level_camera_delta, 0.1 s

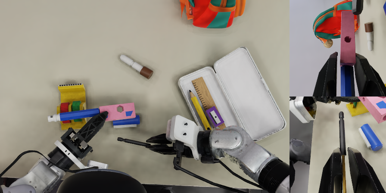R 15 850 143, -92 39 7, 14 16 98, 7. L -85 829 198, 68 3 73, -15 98 10, 17. Camera 913, 0 96 28, 100 0 0

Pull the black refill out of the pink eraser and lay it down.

R480526507515486476493 L502513494491505500483
